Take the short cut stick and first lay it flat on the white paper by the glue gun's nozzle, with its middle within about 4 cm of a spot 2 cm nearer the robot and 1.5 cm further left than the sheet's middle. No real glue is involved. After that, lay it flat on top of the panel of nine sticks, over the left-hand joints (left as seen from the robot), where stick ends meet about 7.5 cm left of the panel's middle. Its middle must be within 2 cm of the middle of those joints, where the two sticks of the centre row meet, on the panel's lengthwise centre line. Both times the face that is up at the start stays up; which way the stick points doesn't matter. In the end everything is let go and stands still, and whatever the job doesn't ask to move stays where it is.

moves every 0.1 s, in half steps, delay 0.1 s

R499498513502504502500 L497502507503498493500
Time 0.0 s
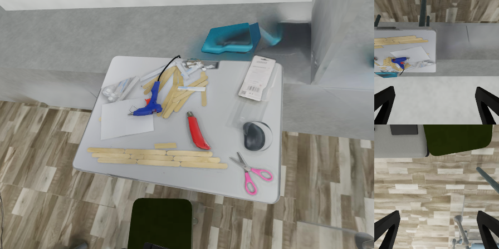C565 R451656214500600496522504597089e495567155 L344605236510582556402499519089e288602159

R497496523505510503500 L495502513503496487500
R495496527505512505500 L493502514505496485500
R495500524503512505500 L495500513503496487500
R495500526505512505500e495496517 L497500513504496489500
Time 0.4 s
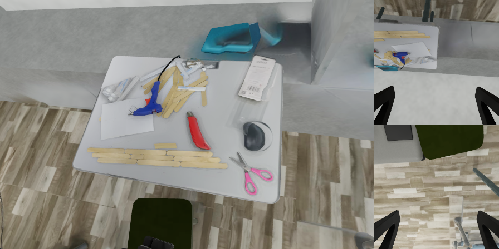C565 R451655219497600499528501596089e495569157 L342606238516580558402507517089e289605157

R493498528505512505500e494494520 L497500513504496489500
R497492533507510505500 L497500513503496487500
R494490532507508505500 L498500511504496489500
R497498525505510503500 L498500511502496489500
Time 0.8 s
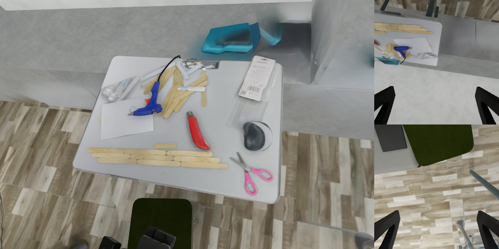C565 R451654225494600504535498594089e494569159 L342606240520577560402514515089e290608155

R495504524503510504500 L499502513501496487500
R492502528503510505500e494504520 L497502517503496485500
R493500528505510505500e494502520 L497500517503496485500
R494496532507510503500 L499500515503496485500
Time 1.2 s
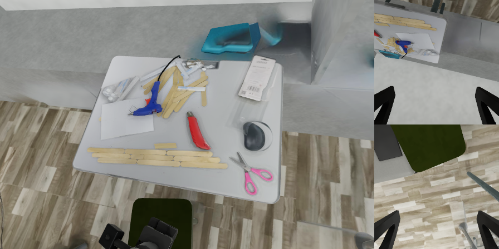C565 R451655230492599507543497590089e494572162 L342607242526574562404524512089e292611154

R492494530505508505500 L499500513501496487500
R493500526503510505500 L499502513502496489500
R495506524503510504500 L499500515502496489500
R493504528505510503500 L500502512501496487500
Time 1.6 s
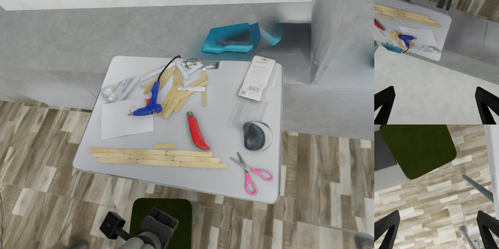C565 R450654236490599512548494588089e493574164 L341608244530572563405530510089e293614154

R492504528503510505500 L500502512501496487500
R493504528503510505500 L500502512501496487500
R493504526503510505500 L501500514502496489500
R493502518503508504500 L500500510500498492500
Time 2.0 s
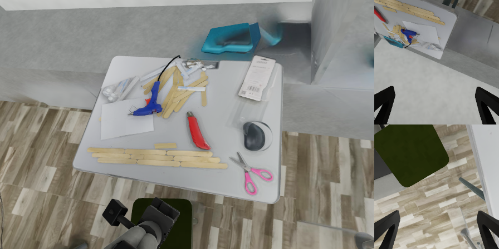C565 R449655242488598517554492584089e493578167 L341609246534569564408538508089e294616153

R493504518503508504500 L502502510500498492500
R495504524503508505500 L503502514500496488500
R493506528503510505500 L501502516500496488500
R492504528503510505500 L501502514500496488500
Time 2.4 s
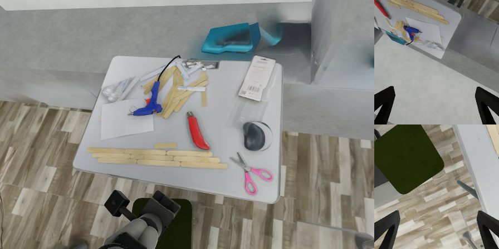C565 R449655248487597521560491580089e492583170 L342610249538566564411545506089e295618153

R489504527503510505500 L501502514501496487500
R493506526503510504500 L501504514501496487500
R493506518503506504500 L500502512500498490500
R491504518503506504500 L502500512498498492500
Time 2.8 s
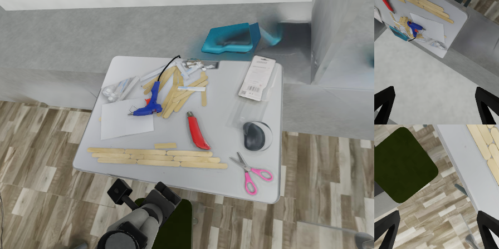C565 R448656253486596525565490576089e490587172 L342611251542564565415552504089e296620152

R493504524503508505500e491508514 L503502514500496490500
R492506528503510505500e489512517 L501504514500496488500
R494502530505510505500 L501504514498496488500
R488500531505508505500 L503502514498496490500
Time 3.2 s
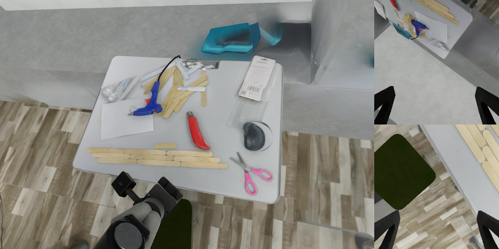C565 R448657258486595528569489571089e489589174 L343612252544562565418557502089e297621152

R490506529503508505500 L501502516500496490500
R491508518503506504500 L500502512500496492500
R491504518503508504500 L500502512498496490500
R492506522503508505500 L503504514498496488500
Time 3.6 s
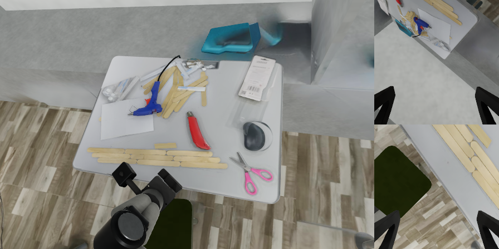C565 R447658263485593533573488567089e487593177 L344613254547559565422563499089e297622153

R492508528503510505500 L503506516498496488500
R491510526503510505500 L503504516500496488500
R488506529506508507500 L503504516500496488500
R489508527505508505500 L503506516498496488500
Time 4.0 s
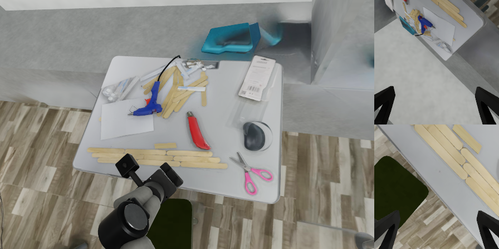C565 R447659269485592536578488561089e485598179 L345615257550557565427569496089e298623153

R491506518503506504500 L500502512498496492500
R490504520503506505500 L501502514498496492500
R493504526505510505500 L503504516498496488500
R492508530505510505500 L505506515496496489500
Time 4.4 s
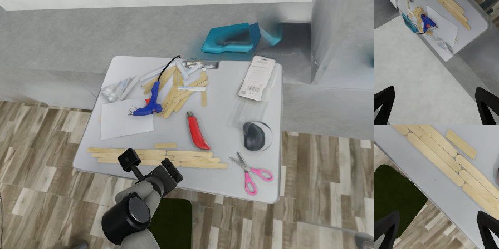C565 R447660273486591540582488556089e482601181 L346616259552555565432573493089e298624153

R485512528504508507500e483510516 L503506516498494488500
R490508529506510507500e483510516 L505506515498494488500
R494504530505510505500 L505506515496496489500
R488500523505506505500 L504502511498498492500
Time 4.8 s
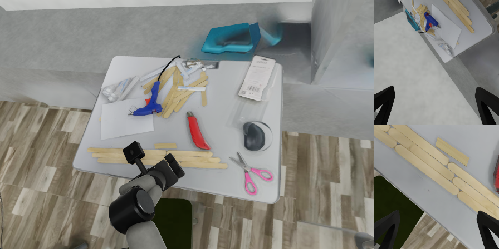C565 R446663279486589544586489550089e479604183 L347618261554552566439578488089e299625153

R488506521505506505500 L505502513498496492500
R493510524505508505500 L505506515496496491500
R492510528505510505500 L507508515496496489500
R492510530505510505500 L508506517496496489500
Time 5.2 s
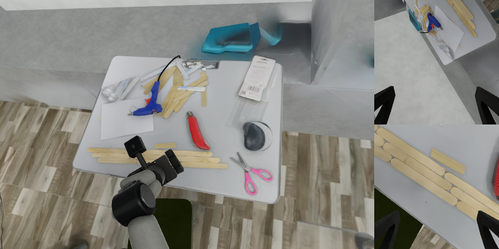C565 R445664283486587547589490545089e476607185 L348619263556550565444582485089e299625154

R492510530507510505500 L508508517496494489500
R493508528507510503500 L505506515498496490500
R493510526505510503500 L507506515496496491500
R492510528505510505500 L510508518496494489500
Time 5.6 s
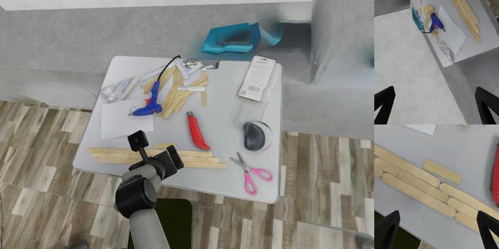C565 R445667288488585552592491537089e472611187 L350621266558548565451585481089e299626155

R493510528507510505500 L510510518495494487500
R493512528507510505500 L511510516495494487500e495496507
R492514528507510505500 L510508518494494489500e494494509
R494508520505508505500 L509508513494498493500
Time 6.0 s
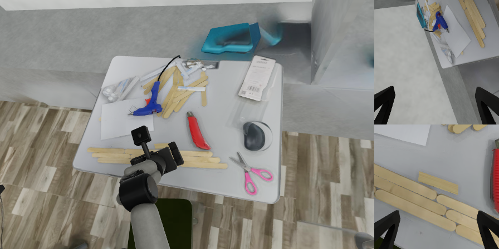C565 R444669294489582556595492530089e467614189 L352623269560545567461589476089e299627156

R491508518505508505500e475522505 L511508512494496493500
R496510521505510503500e471524506 L510508516494494491500
R490518518505510505500 L513508514496496489500
R488516519505508505500 L511506512496496491500
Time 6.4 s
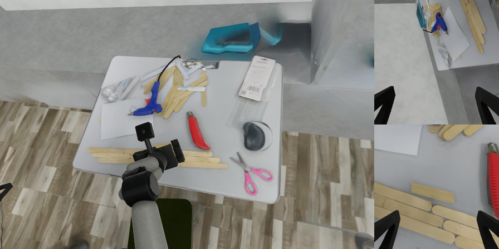C565 R444672298491579560597494522089e462618190 L355626271561544566468590470089e299627158

R493512518505508505500 L509506513496496493500
R497506517505508503500 L509506513497496495500
R497504515504506501500 L506504511497498495500
R495506513505506503500 L506502511497498495500
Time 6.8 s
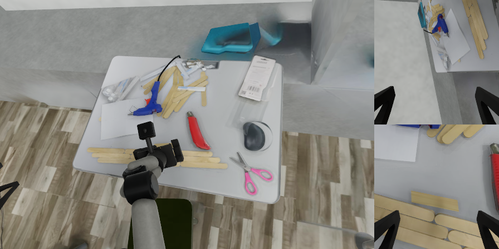C565 R443674301492577563598496517089e458620191 L356628273561543566473590466089e299627159

R496506511503506504500e478516502 L506502511497496495500
R498508509502506502500e476516501 L506504511497496495500
R487510507 L508504509499498494500
R487508507503502504500 L506502509499498494500
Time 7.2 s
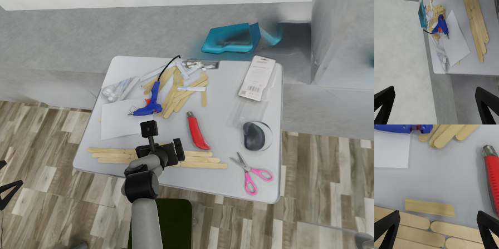C565 R445675303495576565599496512089e456622192 L358629274562543566476590464089e300627160

R491504508503504504500 L504502509497496496500
R493504507503504504500 L504504509497496496500
R498504511 L506504509497498496500
R498506509502504502500 L506504509497498495500
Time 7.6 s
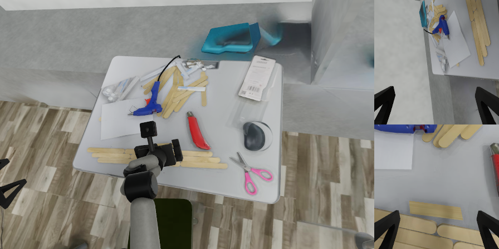C565 R443677304495575566599498511089e453622192 L359630275562542566480590461089e300628161

R498504509502504502500e478514501 L506502509499496494500
R496500511504504501500e476514501 L504504509499496494500
R485504507503502505500 L506504509497498496500
R485506507503502505500 L504502509497496496500
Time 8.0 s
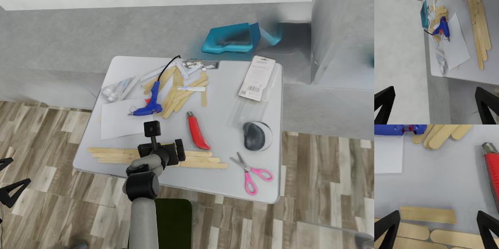C565 R445679305497574567600498506089e450624192 L360631276562541566484590459089e301628161

R491502508 L502500508
R498502502 L501502504
hold
R496496503
